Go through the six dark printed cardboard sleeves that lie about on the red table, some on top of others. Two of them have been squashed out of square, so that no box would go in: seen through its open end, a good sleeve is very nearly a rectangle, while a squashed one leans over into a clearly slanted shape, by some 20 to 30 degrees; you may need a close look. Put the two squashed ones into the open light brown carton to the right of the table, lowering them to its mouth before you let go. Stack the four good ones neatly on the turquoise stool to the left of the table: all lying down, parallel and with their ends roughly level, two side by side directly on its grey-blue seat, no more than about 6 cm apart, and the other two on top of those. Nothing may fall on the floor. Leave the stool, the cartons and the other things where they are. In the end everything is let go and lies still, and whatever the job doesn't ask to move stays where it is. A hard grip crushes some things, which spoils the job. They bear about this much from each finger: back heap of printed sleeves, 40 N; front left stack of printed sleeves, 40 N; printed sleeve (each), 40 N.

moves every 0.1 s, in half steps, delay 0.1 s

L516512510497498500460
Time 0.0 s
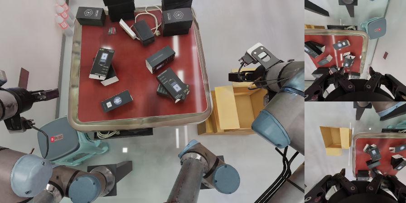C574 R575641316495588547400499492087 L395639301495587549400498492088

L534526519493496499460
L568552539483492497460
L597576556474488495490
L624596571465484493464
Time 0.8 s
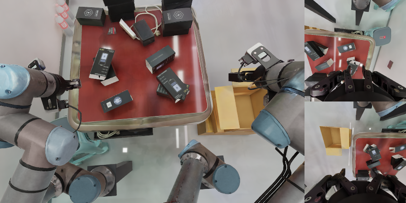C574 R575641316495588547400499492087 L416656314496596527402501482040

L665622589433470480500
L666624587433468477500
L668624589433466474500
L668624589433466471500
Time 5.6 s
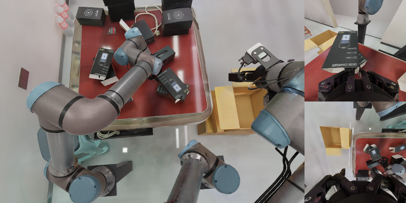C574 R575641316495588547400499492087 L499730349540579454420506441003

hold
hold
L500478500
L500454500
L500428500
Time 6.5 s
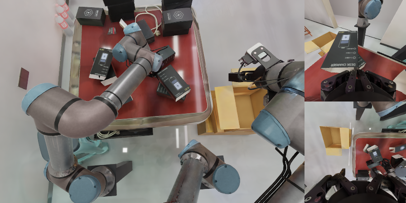C574 R575641316495588547400499492087 L499720348540579454420506441003

L500462500
L500476500
L500484500
L501490501
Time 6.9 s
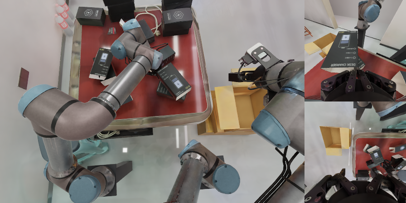C574 R575641316495588547400499492087 L499716348540579454420506441003

L501492501
L501496501
hold
hold
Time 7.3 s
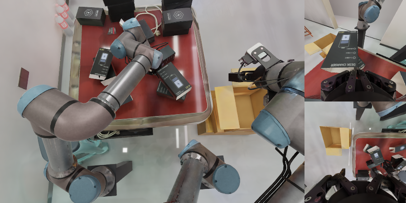C574 R575641316495588547400499492087 L499715349540579454420506441003

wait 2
L474498492
L450496485
L398490470500502500497
L354488458500504500497
L317486447500508500497
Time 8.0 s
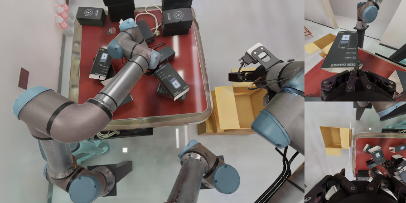C574 R575641316495588547400499492087 L492714347540579454419506441003

L293486440500510500497
L279488435500512500497
L272490433500512500497
L267494432500514500497
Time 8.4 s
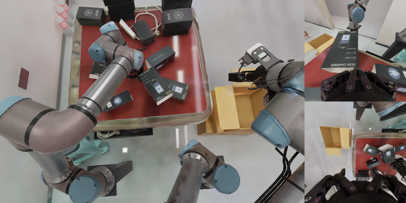C574 R575641316495588547400499492087 L468712340538580453417506445003

L266498433500514500497
L266502433500516500497
L266506433500516500497
L265510435500518500497
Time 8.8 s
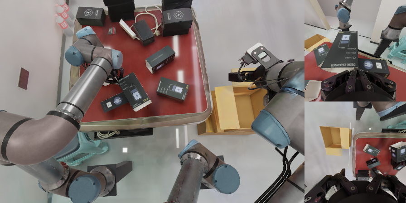C574 R575641316495588547400499492087 L440712332535580451414507450003

L265514435499518501497
L265516435499518501497
L265520435499520501497
L266524436499520499497
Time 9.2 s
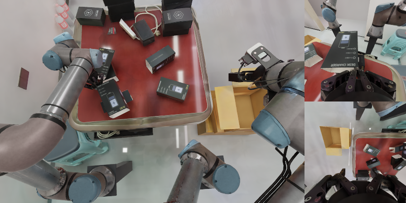C574 R575641316495588547400499492087 L412714325531580448410506456003

L265526438499520499497
L265534438499520499497
L266540439497520500497
L266548439499520501497
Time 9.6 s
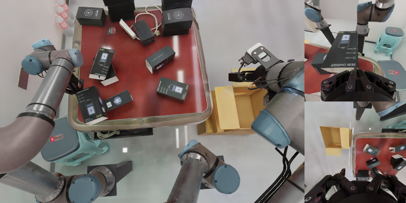C574 R575641316495588547400499492087 L384717318527580446407507464003

L269554439499522501497
L272562439500522500497
L274570439499522499497
L279582440499520499497
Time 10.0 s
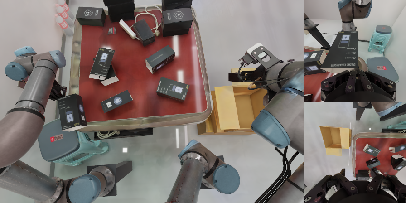C574 R575641316495588547400499492087 L356723311521580444404506473003

L282592440499520499497
L287606440499520501497
L291616441499520501497
L301632443499520501497
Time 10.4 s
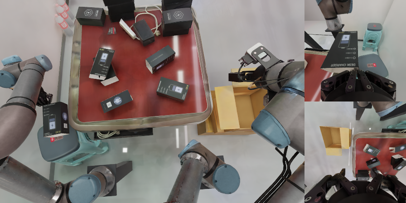C574 R575641316495588547400499492087 L330734305517580442402506481003

L308644444500518500497
L321658445499518499497
L328668447499516499497
L338676448499516499497
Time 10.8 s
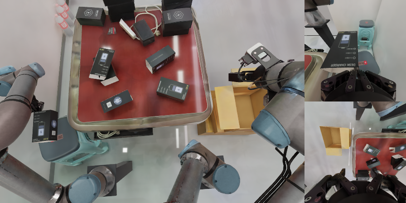C574 R575641316495588547400499492087 L308751299512580441401506488003

L345680449499516499497
L357680452500514500497
L365676455500512500497
L389670462500510500497
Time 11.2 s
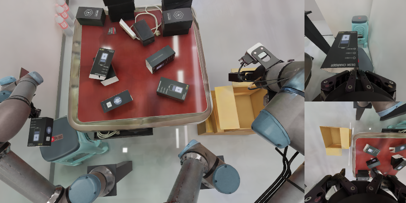C574 R575641316495588547400499492087 L290772293508580440400506495003

L409664467499510501497
L437652475499508501497
L462644482499506501497
L479626488
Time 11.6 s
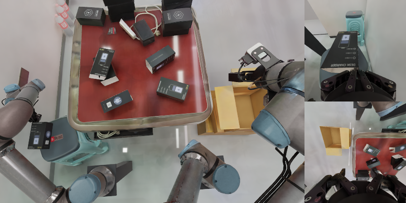C574 R575641316495588547400499492087 L280791290506580440400506498003

L490610493
L496588493
L499570496
L500548494
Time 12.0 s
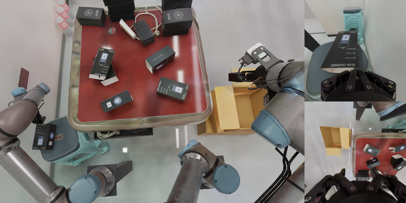C574 R575641316495588547400499492087 L278803290505580440400506499003

L500532494
L500520494
L500512494
L499508496
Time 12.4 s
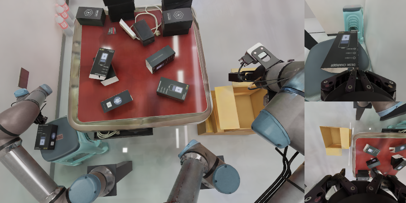C574 R575641316495588547400499492087 L278806290505580440400506499003

L499506496
L500502497
hold
hold
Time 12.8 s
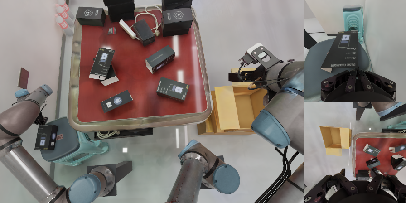C574 R575641316495588547400499492087 L278807289505579439400506499003

hold
hold
L500498500499500499537
L500496503500500500537
L500496503500500500537
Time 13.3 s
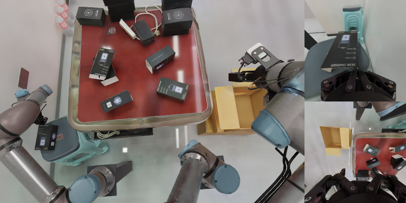C574 R575641316495588547400499492087 L278807289505579439400506499003

L500498503501500499537
L500498503501500499527
L500498503501500499512
hold
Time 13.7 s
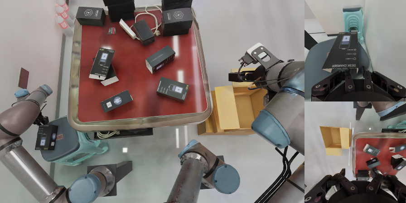C574 R575641316495588547400499492087 L279807289505579439400506499040

hold
hold
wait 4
R479516504501494499460 L497482514
R458532509503488497460 L497462528
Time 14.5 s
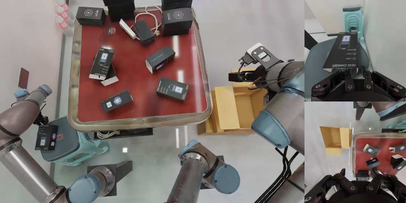C574 R575641316495588547400499492087 L278806289506580440400507499040

R415562518506470494460 L496424550
R380588523508456491490 L495394568
R349612529513438490460 L497380569
R328626533515424487476 L496376567
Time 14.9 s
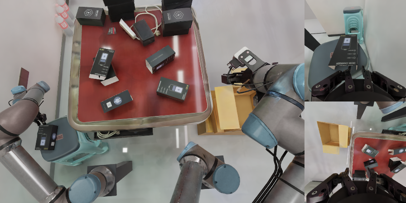C574 R565649319491587548402502479050 L278797295506580440400507499040

R314636533520410488491 L498394551
R307640535523400488493 L499412538
R304642535525392491500 L499442524
R302642533527386493500 L500464514
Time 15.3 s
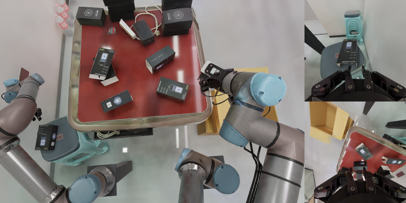C574 R543665323477584549417509445040 L277785301506580440400507499040

R304642532530382495500 L501480507
R304642529531380500500 L501490504
R304642529533380504500 L503496503
R304642529531380508500
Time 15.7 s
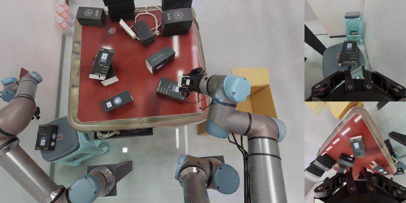C574 R519682328455579542453519414040 L277783302506580440400507499040

R302642528528384511500
R302642528527386512500
R302642528524392515500
R304642529523398517500
